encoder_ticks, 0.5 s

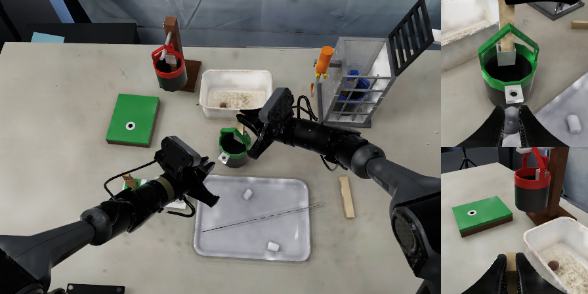R joints 19 113 -61 -65 -44 44, 412 -6 158, 46 82 -34, 87 -49 0, 7. L joints -33 90 -31 19 -21 -16, 315 71 112, 65 -53 -54, -63 -78 1, 13. Camera -3 4 850, 44 5 -90, 5 -100 -3
2270,3329,1357,1303,1542,2550,7,1667,3077,1694,2267,1806,1869,13

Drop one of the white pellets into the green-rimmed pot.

2273,3374,1374,1364,1516,2472,0,1670,3063,1686,2266,1795,1871,8
